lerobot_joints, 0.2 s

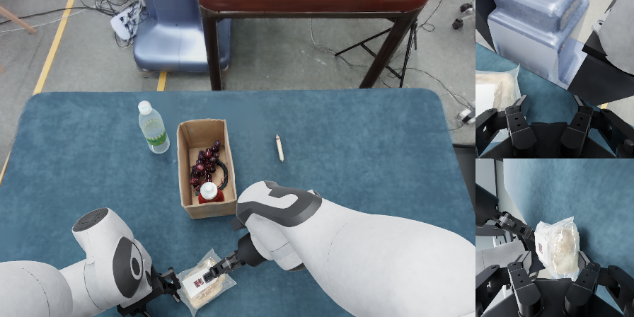R joints 5 19 17 -146 66 126 -114, 277 38 61, -43 69 -58, 31 -49 -81, 68. L joints -30 5 22 -166 -34 137 127, 198 172 30, -47 -29 -83, -53 85 1, 64. Camera 250 -13 864, 39 1 -92, 4 -100 0
{"right_j1.pos": 4.6, "right_j2.pos": 18.6, "right_j3.pos": 17.4, "right_j4.pos": -146.1, "right_j5.pos": 66.1, "right_j6.pos": 126.0, "right_j7.pos": -114.1, "right_grip.pos": 80, "left_j1.pos": -29.8, "left_j2.pos": 4.5, "left_j3.pos": 21.8, "left_j4.pos": -165.9, "left_j5.pos": -33.8, "left_j6.pos": 137.2, "left_j7.pos": 127.1, "left_grip.pos": 75}

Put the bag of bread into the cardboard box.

{"right_j1.pos": 4.9, "right_j2.pos": 15.0, "right_j3.pos": 18.3, "right_j4.pos": -147.4, "right_j5.pos": 66.4, "right_j6.pos": 124.0, "right_j7.pos": -111.8, "right_grip.pos": 80, "left_j1.pos": -29.8, "left_j2.pos": 6.5, "left_j3.pos": 21.0, "left_j4.pos": -165.2, "left_j5.pos": -36.1, "left_j6.pos": 137.9, "left_j7.pos": 128.9, "left_grip.pos": 75}
